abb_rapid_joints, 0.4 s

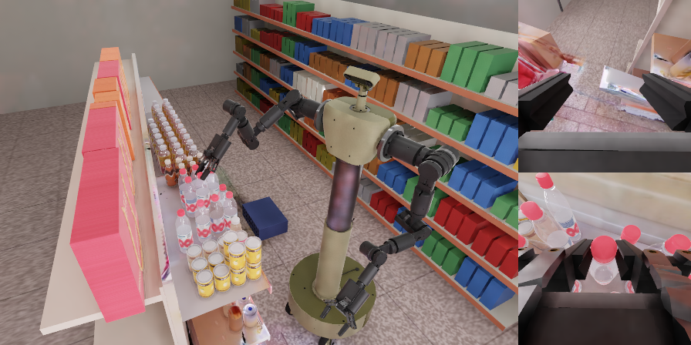R joints -39 77 86 -102 16 108 5, 708 -336 243, 70 3 -71, 5 -100 1, 29. L joints -79 -91 105 -100 18 44 -22, 591 397 -146, 74 -2 -68, 1 -100 4, 78. Torso joints 433. Base. Camera 1265 789 1096, -51 -65 -56, -78 62 0
T_ROB_R: MoveAbsJ [-38.7,76.7,86.4,-102.0,15.9,107.6,4.8], vmax, fine, tool0;
T_ROB_R: g_MoveTo 28.6;
T_ROB_L: MoveAbsJ [-79.0,-90.7,105.1,-100.2,17.8,44.1,-22.3], vmax, fine, tool0;
T_ROB_L: g_MoveTo 77.6;
Set_torso [433.0];
Set_base [0.0,0.0,0.0];

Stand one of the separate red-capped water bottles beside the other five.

T_ROB_R: MoveAbsJ [-37.3,78.8,84.6,-98.7,13.8,105.4,5.3], vmax, fine, tool0;
T_ROB_R: g_MoveTo 12.1;
